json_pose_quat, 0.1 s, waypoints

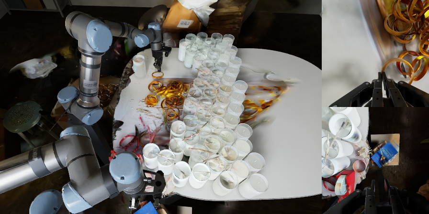R 362 -283 262, 0 0 -100, -21 -98 0, 26. L 536 559 55, 7 -25 -97, -43 -88 20, 7. Camera 428 -445 1040, 7 57 -82, 99 -12 0
{"right": {"position": [0.362, -0.283, 0.262], "rotation": [0.001, -0.994, 0.107, -0.002], "gripper": 0.026}, "left": {"position": [0.536, 0.559, 0.055], "rotation": [0.115, 0.968, -0.216, 0.059], "gripper": 0.007}}

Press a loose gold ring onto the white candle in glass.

{"right": {"position": [0.361, -0.284, 0.262], "gripper": 0.027}, "left": {"position": [0.526, 0.578, 0.149], "rotation": [0.006, 0.985, -0.168, 0.040], "gripper": 0.000}}
